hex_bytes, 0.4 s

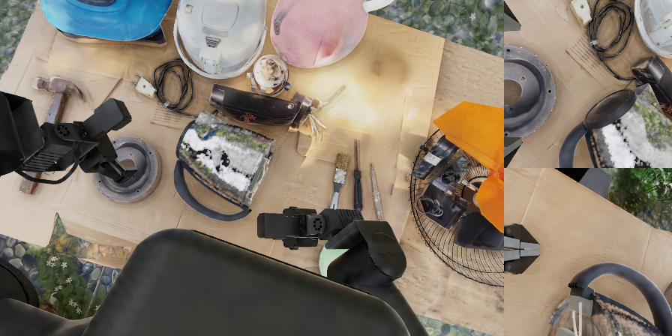R 47 911 25, -52 85 0, 0 0 100, 1. L -273 842 194, 34 92 20, 50 0 -87, 107. Camera 942, 0 98 18, 100 0 0

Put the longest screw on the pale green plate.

71873A61F7FE7FE803FFF800800800800800800000
